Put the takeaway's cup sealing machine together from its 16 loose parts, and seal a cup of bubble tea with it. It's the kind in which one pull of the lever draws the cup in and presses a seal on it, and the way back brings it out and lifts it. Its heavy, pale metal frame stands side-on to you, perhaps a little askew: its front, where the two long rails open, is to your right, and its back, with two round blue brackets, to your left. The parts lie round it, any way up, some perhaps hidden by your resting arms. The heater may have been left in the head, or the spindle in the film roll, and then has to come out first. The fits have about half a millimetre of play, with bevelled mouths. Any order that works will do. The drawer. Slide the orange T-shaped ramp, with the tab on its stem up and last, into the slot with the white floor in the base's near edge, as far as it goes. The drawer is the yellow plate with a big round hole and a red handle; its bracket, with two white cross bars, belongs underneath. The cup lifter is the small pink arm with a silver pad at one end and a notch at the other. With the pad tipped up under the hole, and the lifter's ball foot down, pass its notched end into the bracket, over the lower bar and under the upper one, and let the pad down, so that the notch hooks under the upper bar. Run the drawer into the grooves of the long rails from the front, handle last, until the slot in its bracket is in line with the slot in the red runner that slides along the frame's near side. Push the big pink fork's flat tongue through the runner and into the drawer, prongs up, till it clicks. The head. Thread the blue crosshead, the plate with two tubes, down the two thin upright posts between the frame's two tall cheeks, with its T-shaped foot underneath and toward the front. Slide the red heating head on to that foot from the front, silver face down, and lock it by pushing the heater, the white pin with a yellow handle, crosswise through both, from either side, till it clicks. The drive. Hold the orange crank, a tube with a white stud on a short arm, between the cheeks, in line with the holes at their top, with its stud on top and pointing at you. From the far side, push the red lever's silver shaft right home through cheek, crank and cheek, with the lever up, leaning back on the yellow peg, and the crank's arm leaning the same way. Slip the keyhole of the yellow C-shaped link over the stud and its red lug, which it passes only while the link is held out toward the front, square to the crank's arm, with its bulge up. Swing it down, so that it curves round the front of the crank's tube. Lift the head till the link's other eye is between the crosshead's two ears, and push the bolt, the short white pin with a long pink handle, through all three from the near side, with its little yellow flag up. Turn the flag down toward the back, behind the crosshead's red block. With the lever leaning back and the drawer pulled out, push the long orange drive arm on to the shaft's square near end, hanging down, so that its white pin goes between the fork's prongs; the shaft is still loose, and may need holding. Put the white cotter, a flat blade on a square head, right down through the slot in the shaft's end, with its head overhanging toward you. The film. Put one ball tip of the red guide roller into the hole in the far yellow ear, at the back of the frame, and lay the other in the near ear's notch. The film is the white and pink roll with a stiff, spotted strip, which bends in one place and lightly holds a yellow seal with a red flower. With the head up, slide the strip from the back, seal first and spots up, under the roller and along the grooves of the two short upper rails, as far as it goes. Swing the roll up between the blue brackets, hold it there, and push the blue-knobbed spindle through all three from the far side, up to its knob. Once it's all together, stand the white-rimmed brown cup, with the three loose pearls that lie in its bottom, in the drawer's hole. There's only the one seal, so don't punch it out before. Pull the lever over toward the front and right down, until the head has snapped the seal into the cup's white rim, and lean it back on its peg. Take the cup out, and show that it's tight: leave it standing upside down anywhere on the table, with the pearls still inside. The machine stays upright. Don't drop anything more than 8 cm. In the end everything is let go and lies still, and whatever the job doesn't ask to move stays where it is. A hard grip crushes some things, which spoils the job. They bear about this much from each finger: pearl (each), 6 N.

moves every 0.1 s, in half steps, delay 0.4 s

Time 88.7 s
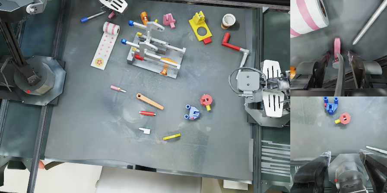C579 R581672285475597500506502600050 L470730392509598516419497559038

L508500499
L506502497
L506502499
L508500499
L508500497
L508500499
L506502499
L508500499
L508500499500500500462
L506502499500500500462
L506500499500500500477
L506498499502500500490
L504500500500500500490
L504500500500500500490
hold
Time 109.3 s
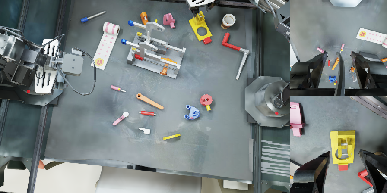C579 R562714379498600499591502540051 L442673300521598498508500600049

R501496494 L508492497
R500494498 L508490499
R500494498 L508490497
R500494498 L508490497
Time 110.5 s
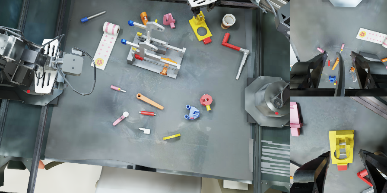C579 R562714378498600499591502540051 L442673300521598498508500600049

L508490497
L508492497
L508492499
L508492499
L508492499
L508490497
L508490497
L506494499
L506494499
L506494499
R496504500 L506494499
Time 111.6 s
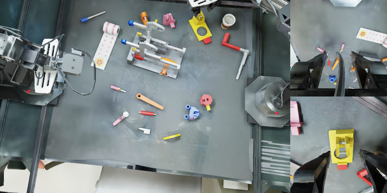C579 R562714378498600499591502541051 L442672300522598498508500600049

R496504498498500498500 L506494499
R496504498 L506494499
R496506498 L506494499
R496504502 L506496499
R494506503 L506494499
R496506502 L506494499
R494504503 L506496499
R496506502 L506496499
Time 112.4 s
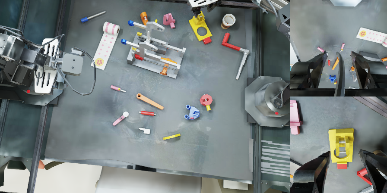C579 R563713378498600499591502541051 L442672300522598498509500600049

R496506502 L506494499
R496506502 L506494499
R494506501 L506496499
R496506502 L506496499
R498506502 L506494499
R498506500 L506494499
R498506502 L506494499
R498508498 L506494499
R498508502 L506494499
R496508500 L506494499
R498506500 L506496499
R498508500 L506496499
R498508500 L506496499
R498508500 L506494499
R496508500 L506496499
R498508500 L506494499
R496506500 L506494499
R498504500 L506496499
R498504500 L506496499
R498510500 L506496499
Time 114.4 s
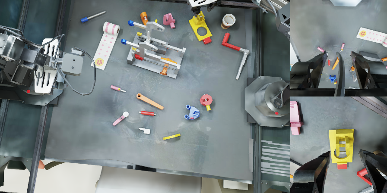C579 R562713378498600499591502541051 L442672300522598498509500600049

R498516500 L506494499
R496516498 L504496500
R500520498 L506496499
R500524496 L506496499
R501524492 L506494499
R501524492 L506496499
R501526492 L506496499
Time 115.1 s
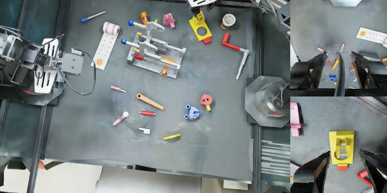C579 R562714379498600500591502541051 L442672300522598498509500600049

R501524492 L506496499
R501526492 L506496499
R499526492 L506496499
R501526492 L506494499
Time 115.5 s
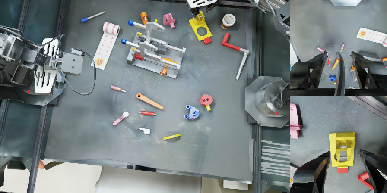C579 R562717379498600500591502541051 L442672300522598498509500600049

R499520492 L506494499
R499514492 L506496499
R499514492 L506496499
R499512492 L506496499
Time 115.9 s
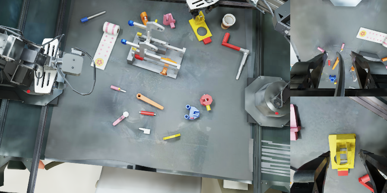C579 R562719379498600500591502541051 L442672300522598498509500600049

R501512492 L506496499
R499512492 L506496499
R501512492 L506496499
R501512492 L506496499
R501512490 L506494499
R499510492 L506496499
R499510492 L506496499
R499510492 L506494499
R499510492 L506496499
R499510492 L506496499
R501510494 L506496499
R501510494 L506496499
R502508496 L506494499
R501508494 L506496499
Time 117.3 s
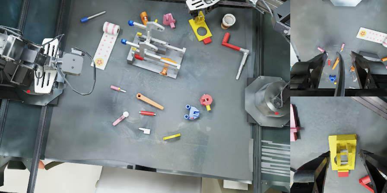C579 R562720378498600499591502541051 L442672300522598498509500600049

R500506496 L504496500
R502508496 L506496499
R502508496 L504496500
R499508494
R502508496 L504498500
R502508496
R502508496 L504498500
R501510494 L504498500
R503510492496500496500 L504498500
R501508494
R502506496
R498502498
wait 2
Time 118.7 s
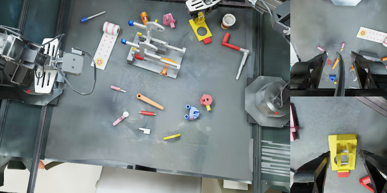C579 R562721378499600498591502541051 L443672300522598498508501600049

hold
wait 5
R502500502502500500460
R500500500500500502460
R500500500500500502462
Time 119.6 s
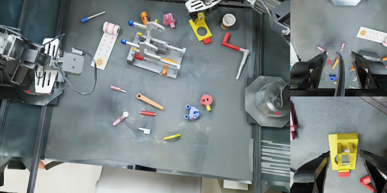C579 R562721377500600497591501541051 L443672300522598497508501600049

R502500498500498500475
R502500498500500500475
R502500500500500500475
hold
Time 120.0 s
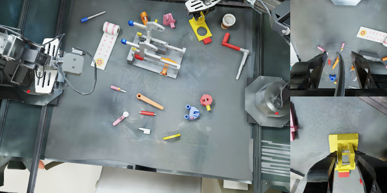C579 R562721378500600498591501541026 L443672300522598497508501600049

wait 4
R500482498
R502462500
R500442480
R497424466504498502490
R495440472506496501490
R496454456508492497490
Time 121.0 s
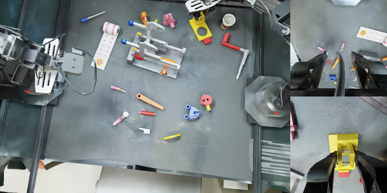C579 R563721377501600496591501541026 L443672300522598497508501600049

R500458442509488491490
R501450430511484491490
R499464450507488493490
R499466452511484489490
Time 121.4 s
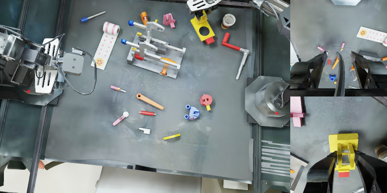C579 R562712372501600498590500543026 L443672300522598497508501600049

R502464443515478484490
R499468452513480487490
R495470450515476486490
R501470450516474482490
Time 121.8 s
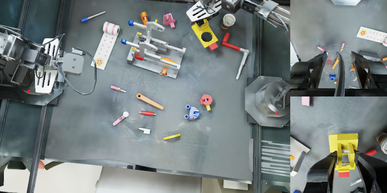C579 R562706362507600504586492550026 L443672300522598497508501600049

R501468446520470478490
R496468444522468478490
R497472450522468478490
R498472456522468478490
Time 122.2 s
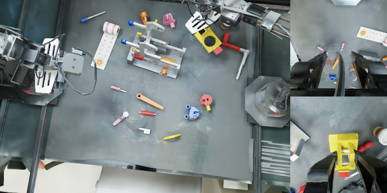C579 R561700353514598514576480561026 L443672300522598497508501600049

R498474458522468476490
R496476460522468476490
R496476462522468478490
R494478464522468478490
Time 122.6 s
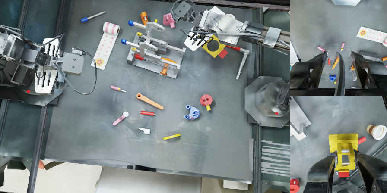C579 R559696344522593530559463572026 L443672300522598497508501600049

R495480468522470478490 L531498493501492488475
R495480470522470478490 L559498486502482478475
R496486480517478484490 L559496486502484478486
R496488480516478482490 L565496483504486476500
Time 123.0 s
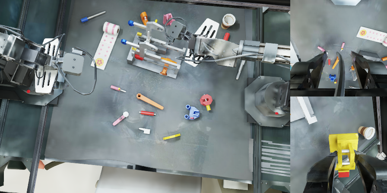C579 R557692336527585546537447576026 L443672300522598497508501600049

R496488480516476480490 L575496482505482471500
R496490482514480482490 L563494484503486474500
R494492479516478482490 L566494481503486474500
R494492479518476480490 L575494482505482471500
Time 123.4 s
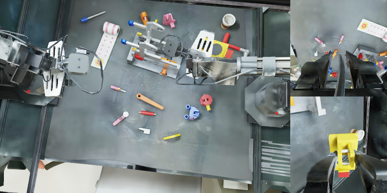C579 R556689331526577558520437575026 L452672298534594502497499600026

R494496482516478482490 L563494484504486476500
R494496481516478480490 L567492483505486473500
R494494481518476478490 L575490482505480469500
R492496483516480482490 L565490483503486474500
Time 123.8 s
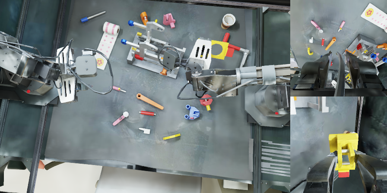C579 R554687327524569568504429571026 L464672296547588509484498599026

R490494481516478482490 L564490481505488473500
R490494481518476480490 L575488482505482469500
R492494483516480482490 L562488482505486473500
R490494481518478482490 L564488481505486473500
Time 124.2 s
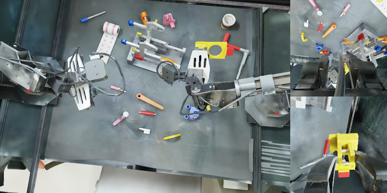C579 R552686323520562576488424564026 L476672293558579517473500596026

R488494479520476480490 L572488481505484469500
R490494483518480482490 L561488484506486475500
R488496481518478482490 L564486481505486473500
R486494479520476480490 L572484481505482469500
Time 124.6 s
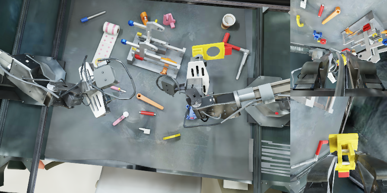C579 R550684319514554583473421556026 L487671291567570526462502592026

R488496481516480482490 L559484484505486473500
R486494477518476482490 L531484491507494485500
R481494476522472478490 L510486495503500494500
R477492468526468475490 L504486498
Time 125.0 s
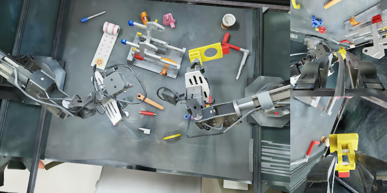C579 R548683315507545589458420544026 L499671288574558535452508587026

R474490464526466475490 L502486496
R472492463526466477490 L500488498
R470492463526466477490 L500488500
R466494461526466475490 L500486498
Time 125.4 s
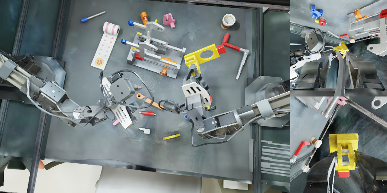C579 R544681310497536593443422528026 L503671287575553538450508586026

R464494459526466475490 L500488498
R459496456526466477490 L500488500
R455498450524466477490 L500486500
R446500445524466477490 L500488498
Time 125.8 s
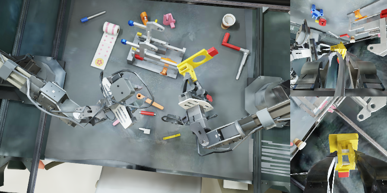C579 R539680303481526595430429505026 L503671287575553538450509586026

R444500445522468482490 L500488498
R453498454517476488490 L500488498
R458500460511484493490 L500488498
R463500468510490495490 L500486500
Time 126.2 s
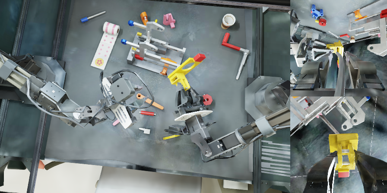C579 R531679295465518592422441482026 L503671287575553538450509586026

R467500471508492497490 L500486498
R472500477506494497490 L500488500
R476498478506496497490 L500486500
R480498482506496499490 L500486498
